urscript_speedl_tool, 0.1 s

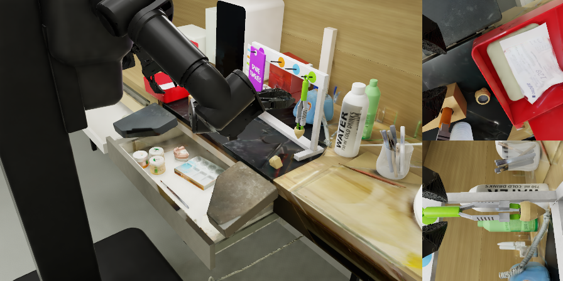R 242 531 1127, 98 1 21, -21 -1 98, 29. L -170 653 1464, 40 87 30, 88 -45 13, 48. Camera 737, -1 52 85, 100 1 0

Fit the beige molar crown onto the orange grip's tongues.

speedl(in_tool([0.000, 0.000, 0.000, 0.00, 0.00, 0.00]), a=5) # right
rq_move(175) # right
speedl(in_tool([0.028, 0.036, 0.012, 0.42, -0.43, -0.48]), a=5) # left
rq_move(127) # left
